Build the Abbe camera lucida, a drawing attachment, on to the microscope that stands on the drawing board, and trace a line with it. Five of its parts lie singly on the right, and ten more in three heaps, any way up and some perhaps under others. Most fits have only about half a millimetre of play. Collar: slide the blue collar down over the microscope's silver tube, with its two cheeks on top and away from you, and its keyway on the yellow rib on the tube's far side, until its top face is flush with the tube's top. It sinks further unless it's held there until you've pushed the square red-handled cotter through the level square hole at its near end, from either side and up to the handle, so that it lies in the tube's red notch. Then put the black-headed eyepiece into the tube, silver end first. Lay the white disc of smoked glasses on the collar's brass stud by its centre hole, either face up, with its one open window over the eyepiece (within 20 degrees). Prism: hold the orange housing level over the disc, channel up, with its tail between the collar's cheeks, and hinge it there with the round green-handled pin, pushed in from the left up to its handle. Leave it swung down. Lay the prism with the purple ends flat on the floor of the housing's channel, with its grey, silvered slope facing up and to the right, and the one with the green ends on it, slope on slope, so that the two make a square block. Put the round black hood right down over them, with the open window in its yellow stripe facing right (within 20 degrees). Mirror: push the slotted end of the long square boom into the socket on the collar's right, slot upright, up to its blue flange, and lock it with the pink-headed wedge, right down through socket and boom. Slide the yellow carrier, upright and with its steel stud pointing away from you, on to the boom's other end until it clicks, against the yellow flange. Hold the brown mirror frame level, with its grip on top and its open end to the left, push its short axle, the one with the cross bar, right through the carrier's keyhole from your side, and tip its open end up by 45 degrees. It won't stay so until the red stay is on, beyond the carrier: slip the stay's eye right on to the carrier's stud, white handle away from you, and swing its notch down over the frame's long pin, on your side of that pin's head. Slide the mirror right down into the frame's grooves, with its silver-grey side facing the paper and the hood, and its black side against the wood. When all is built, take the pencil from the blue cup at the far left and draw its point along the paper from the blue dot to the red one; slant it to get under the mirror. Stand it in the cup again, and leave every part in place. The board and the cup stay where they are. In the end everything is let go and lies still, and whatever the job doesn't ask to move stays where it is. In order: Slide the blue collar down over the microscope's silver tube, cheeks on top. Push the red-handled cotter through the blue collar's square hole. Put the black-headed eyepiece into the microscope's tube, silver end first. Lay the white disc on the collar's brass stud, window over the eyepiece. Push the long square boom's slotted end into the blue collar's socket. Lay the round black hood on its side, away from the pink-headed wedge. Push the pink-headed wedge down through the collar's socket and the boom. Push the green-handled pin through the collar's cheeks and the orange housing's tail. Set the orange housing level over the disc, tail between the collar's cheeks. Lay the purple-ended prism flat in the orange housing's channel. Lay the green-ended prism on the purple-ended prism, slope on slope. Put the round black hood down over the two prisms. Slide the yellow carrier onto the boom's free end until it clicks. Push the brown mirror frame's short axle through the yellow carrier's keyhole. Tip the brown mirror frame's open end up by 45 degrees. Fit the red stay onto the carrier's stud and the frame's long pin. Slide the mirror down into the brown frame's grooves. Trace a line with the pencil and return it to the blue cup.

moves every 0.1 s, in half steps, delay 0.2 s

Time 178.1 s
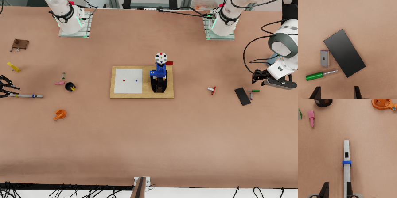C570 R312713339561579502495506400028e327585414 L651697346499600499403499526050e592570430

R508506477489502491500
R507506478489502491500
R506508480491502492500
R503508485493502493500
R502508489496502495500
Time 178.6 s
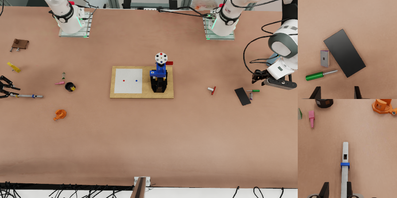C570 R313713338562578500497502400028e326586414 L651697346499600499403499526050e592570430

R502504494
hold
hold
R502496501
R501496503
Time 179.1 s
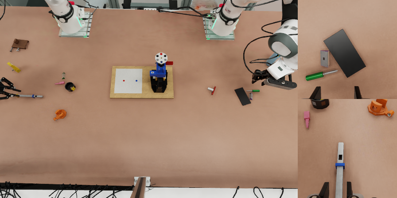C570 R313715336565576498496500400028e325588414 L651697346499600499403499526050e592570430

R501496503
R501496503
R501496503
R501498503
R501498503
R501498503
R505504503
R508512503
R514524504
R519536503
R525542502
R523546498
R517542497
R515538495
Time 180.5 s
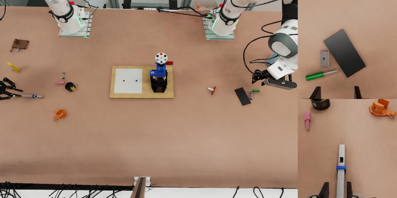C570 R315716337566575498496501400028e325588413 L651697346499600499403499526050e592570430

R513534494
R515532495
R512530496
R512530496
R512532496
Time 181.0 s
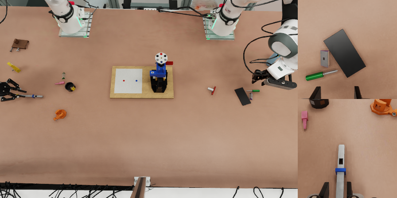C570 R318720336566575498496501400028e325589412 L651697346499600499403499526050e592570430

R512530496e496506499
R509528497e494506501
R506524499
R499520502
R496518502
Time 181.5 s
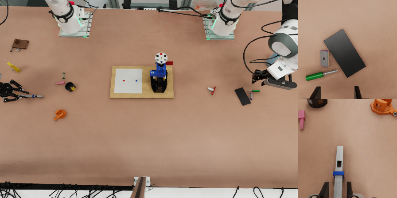C570 R320722336566575498496501400028e325590412 L651697346499600499403499526050e592570430

R495518504
R498516503
R499512504
R498508503
R498502503
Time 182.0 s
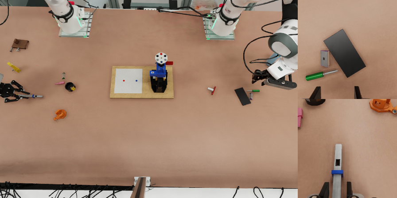C570 R320723335565576497495500400028e324590412 L651697346499600499403499526050e592570430

hold
hold
hold
hold
hold
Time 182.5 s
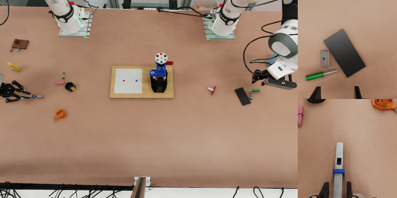C570 R320724336565576498496500400028e324590412 L651697346499600499403499526050e592570430

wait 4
R498498499497502501472
R498498499497502501472
R500498500500502500472
R502498501500502500487
R504498501500500500488
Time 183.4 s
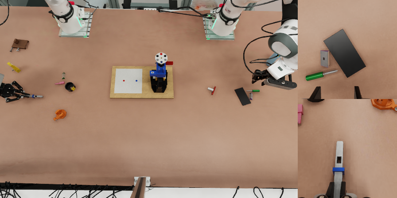C570 R319724336564577497496500400012e324590412 L651697346499600499403499526050e592570430

R504498501500500500488
R504498501
R503498502
hold
hold
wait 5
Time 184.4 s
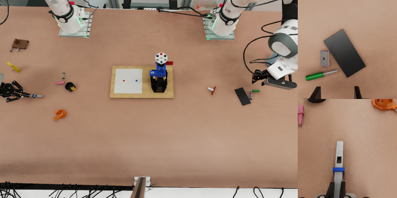C570 R319724336564577497496500400012e324590412 L651697346499600499403499526050e592570430

R499492497
R499486497
R501468498
R504454501
R519438503
R534428506
R558430510
R581438512
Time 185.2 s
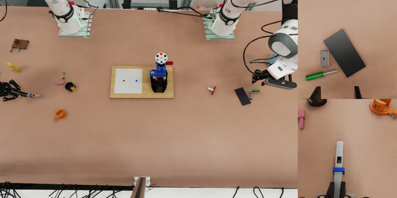C570 R319719335563577496497498400012e326586414 L651697346499600499403499526050e592570430

R579452511
R585462513
R587470509
R591474507
R595472508
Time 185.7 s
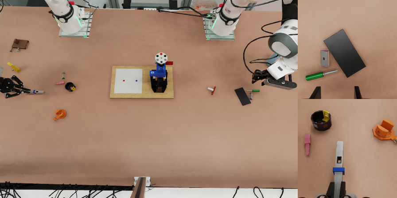C570 R332709337564577498498499400012e333578418 L651697346499600499403499526050e592570430

R595470508
R595468508
R566474505
R566474505
R571474501
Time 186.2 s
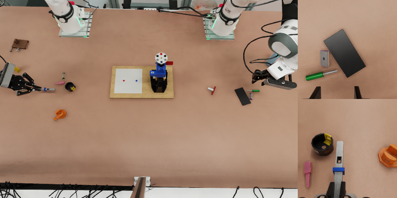C570 R350705339564577498499499400012e340571422 L651697346499600499403499526050e592570430

R584472500
R566476498
R569474500
R575472499500504500490
R587468499
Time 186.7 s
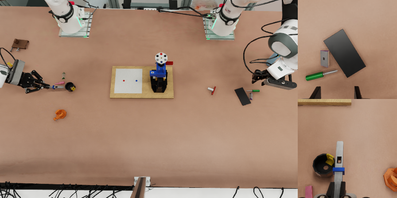C570 R363702341564577498499499400012e346567425 L651697346499600499403499526050e592570430

R566474498
R569472497
R573470498
R586466497
R567472496
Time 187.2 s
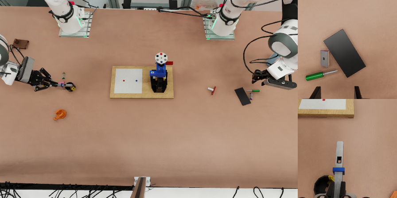C570 R376698343564577499499499400012e352564428 L651697346499600499403499526050e592570430

R572470497502504501490
R576468497
R589466496
R571472494
R573470495
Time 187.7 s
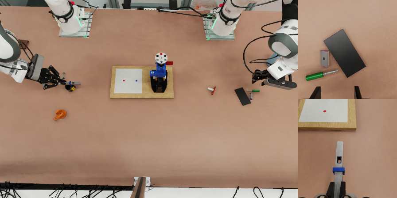C570 R389695345563577499499500400012e358561431 L651697346499600499403499526050e592570430

R577468496
R589466496498504499490
R571470494
R575468495
R580466495
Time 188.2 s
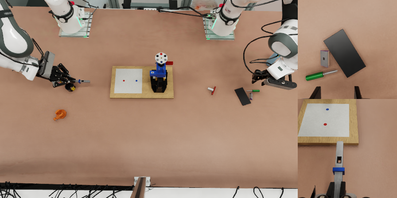C570 R403692346563578499499500400012e363560434 L651697346499600499403499526050e592570430

R593464494
R574468493
R578468494
R583466495
R594464495
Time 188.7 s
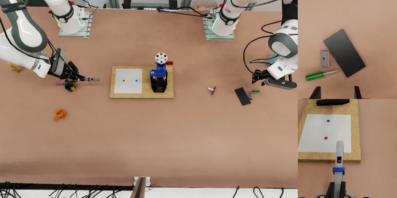C570 R416689347562578499500499400012e367558437 L651697346499600499403499526050e592570430

R575468495
R581466493
R586464492499504497490
R599460491
R583464487
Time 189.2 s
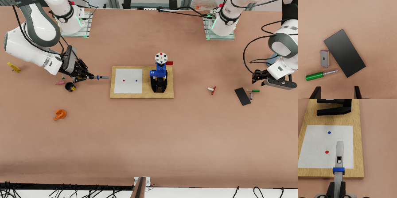C570 R429686349562579499500499400012e370558439 L651697346499600499403499526050e592570430

R588460486501504496490
R594460485502504494490
R606458484502504494490
R588462483500502493490
R593466482500502493490
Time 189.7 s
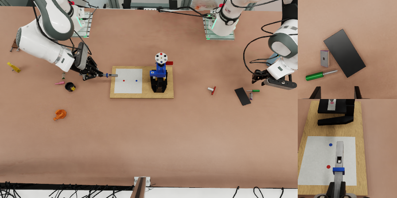C570 R442683351560580499500499400012e373558440 L651697346499600499403499526050e592570430

R596468482502502494490
R609468480503504492490
R620470481503502492490
R617474482504500493490
R604478480503500495490
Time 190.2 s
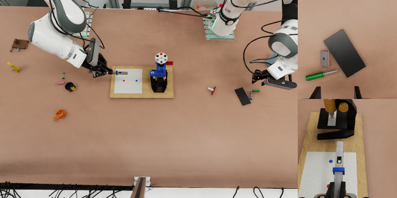C570 R456679352561580498499498400012e376558440 L651697346499600499403499526050e592570430

R590482476503500495490
R579486475503502495490
R570488474503502495490
R555490474503500495490
R551490476503500495490
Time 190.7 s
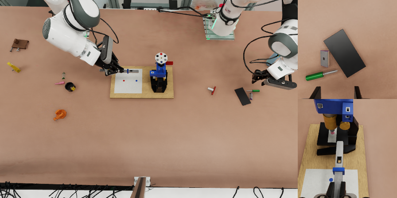C570 R469677353560580498500498400012e378559437 L651697346499600499403499526050e592570430

R547488476503500495490
R547488476503502495490
R549488477503502495490
R549490477503502495490
R543490478503500495490
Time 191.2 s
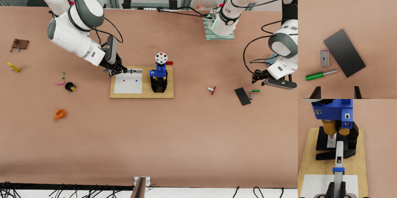C570 R473677353561579498500498400012e378560434 L651697346499600499403499526050e592570430

R541490477503500495490
R541490477503502495490
R537490476503502495490
R534490477
R530492479
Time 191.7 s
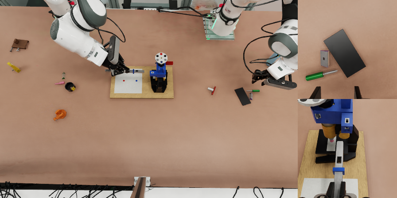C570 R476677353561579499500498400012e379561433 L651697346499600499403499526050e592570430

R529490478
R529490478
R528492480
R520496484
R510500492
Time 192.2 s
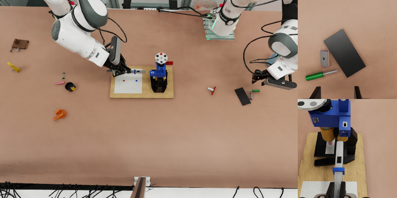C570 R478676352562579499499499400012e379562432 L651697346499600499403499526050e592570430

Re508500503
hold
R495496504
R498492506
R497490505
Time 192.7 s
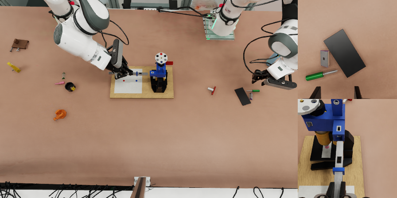C570 R480677349562578499499500400012e380563429 L651697346499600499403499526050e592570430

R494490506
R494492506
R496494507
R496496507
R496500507
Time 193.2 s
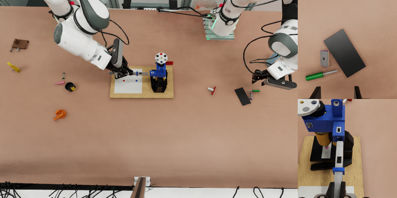C570 R480676349562578499499500400012e380563429 L651697346499600499403499526050e592570430

R496504507
R496506507
R498504503
R497502501
hold
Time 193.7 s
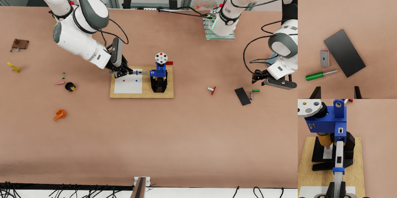C570 R480676350563578499499500400012e380562430 L651697346499600499403499526050e592570430

hold
R501500498
R503500499
R506502499
R508502498
R508502498
R509504497501502498490
R511504495
R512504493
R514504493
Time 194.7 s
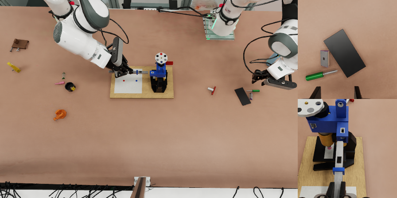C570 R481676351563578500500500400012e380562430 L651697346499600499403499526050e592570430

R517504492
R518504490
R519504489
R520504487
R523504487
R524504485
R525504483
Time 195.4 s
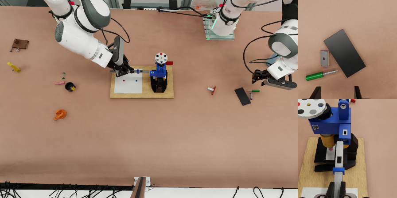C570 R482676352563578500500500400012e381562431 L651697346499600499403499526050e592570430

R524504482
R519506482
R518506480
R518506480
R518506480
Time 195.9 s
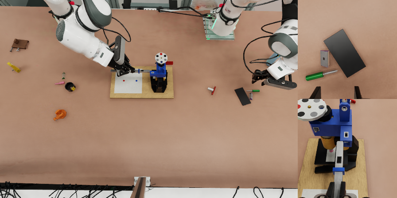C570 R483675352563578500500499400012e381562430 L651697346499600499403499526050e592570430

R518506483
R518506488
R517502492
R518500495
R513498499
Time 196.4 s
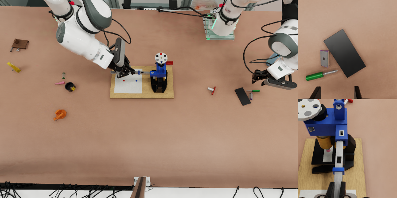C570 R483676350563578499498500400012e381563429 L651697346499600499403499526050e592570430

hold
R493498500
R487498501
R487498501
R487498501
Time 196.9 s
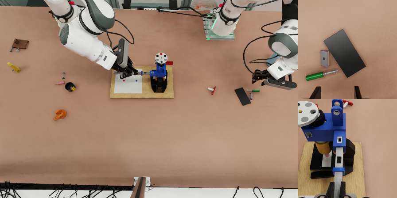C570 R486676350563577500499501400012e382565427 L651697346499600499403499526050e592570430

R487498501
R487498501
R489498502
R489498502
R489498502
R492498502
R494498501
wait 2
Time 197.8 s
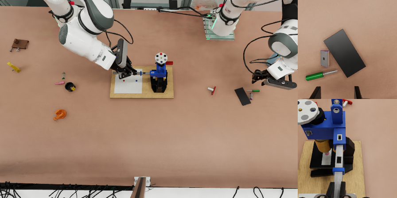C570 R485676350563578499498500400012e381564427 L651697346499600499403499526050e592570430

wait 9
R504500501498496499490
R506500499
R508500498
R511500498498496499490
R516500498
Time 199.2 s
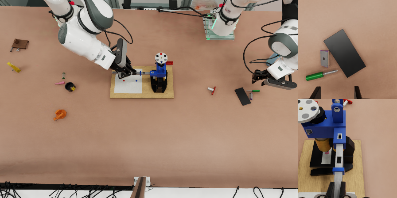C570 R485676350563578499499500400012e381564428 L651697346499600499403499526050e592570430

R520500499
R523500498
R527500499
R532502499
R534502499
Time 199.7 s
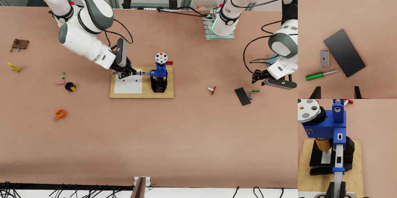C570 R485676349562578499500498400012e381564428 L651697346499600499403499526050e592570430

R537502498
R540502498
R542504499
R540504498
R535506497
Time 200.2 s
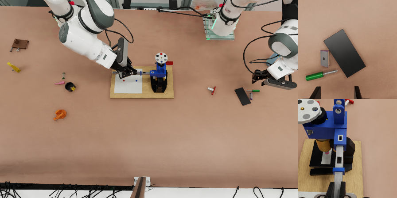C570 R486676350562578499501498400012e382564428 L651697346499600499403499526050e592570430

R535506497
R533506498
R533506498
R530506498
R527504499
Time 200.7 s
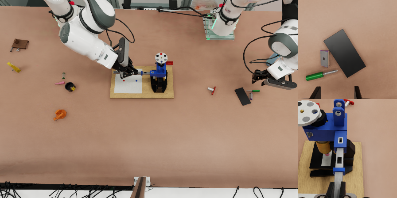C570 R487676350562578499501498400012e382564427 L651697346499600499403499526050e592570430

R527504499
R527504499
R526504498
R524504499
R524504499
R524504499
R524504499
R524504499
R524504499
R524504499
R524504499
R524504499
R520504499
R516504498
R510504499
R504504498
R498504499501498496490
R492504497
R488504497
R482504498
R483504496
R485504497
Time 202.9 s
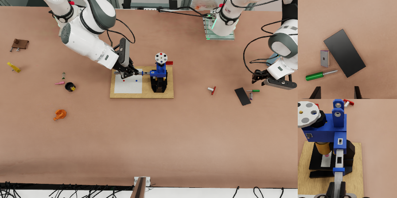C570 R487676349562578500501498400012e382565427 L651697346499600499403499526050e592570430

R488504497
R492504497
R495504497
R498504496
R499504497
R502504497
R507504497
R509504497
R511504498
R514504497
R517504497
R518504498
R520504499
R523504498
R523504498
R523504498
R523504498
R522504500
R522502500
R520502499
R520502499
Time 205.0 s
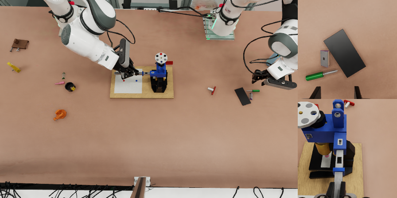C570 R488676349563578500502499400012e382565426 L651697346499600499403499526050e592570430

R519502500
R517502499
R517502499
R517502499
R516502498
R514502500
R514502500
R514502500
R514502500
R513502499
R512502500
R512502500
R510502499
R510502499
R510502499
R510502499
R507502500
R507502500
R507502500
R506500499
R506500499
R504500501
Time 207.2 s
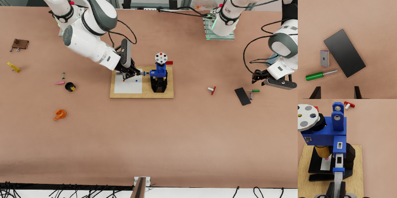C570 R490676349563577500502499400012e383566425 L651697346499600499403499526050e592570430

hold
hold
hold
hold
hold
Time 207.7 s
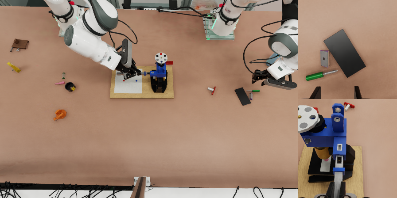C570 R491676349564577500502499400012e383566424 L651697346499600499403499526050e592570430

R496500499
R494500498
R489500498
R489500498
R489500498
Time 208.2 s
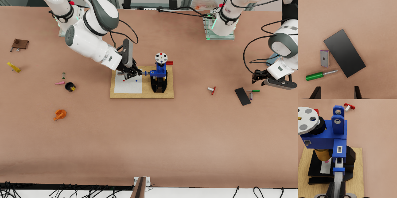C570 R492676349564577500502499400012e383566424 L651697346499600499403499526050e592570430

R494500498
R497500498
R501500498
R506500499498502499490
R512500500
R516500501
R519500500
R522500500
R522500500
R520500499
R520500499
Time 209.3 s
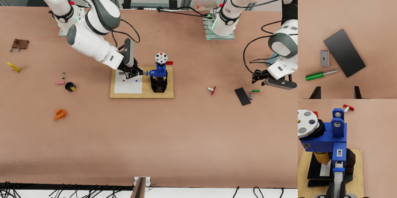C570 R493676350564576499501498400012e384567424 L651697346499600499403499526050e592570430

R518500498
R514500497
R511500498
R508500498
R507500497
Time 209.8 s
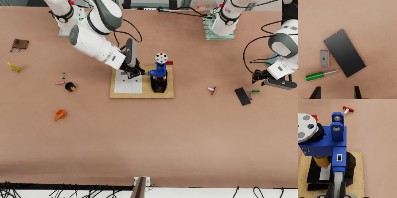C570 R495676350565576499500499400012e385567423 L651697346499600499403499526050e592570430

R507500497
R504498498
R504500498
hold
hold
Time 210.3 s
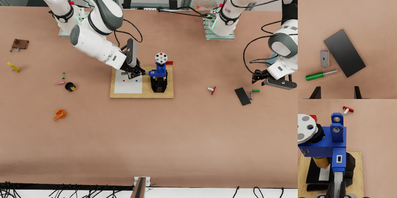C570 R496676349565576499501498400012e385568423 L651697346499600499403499526050e592570430

hold
hold
hold
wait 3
R503500499501500498514
R503500499501500498512
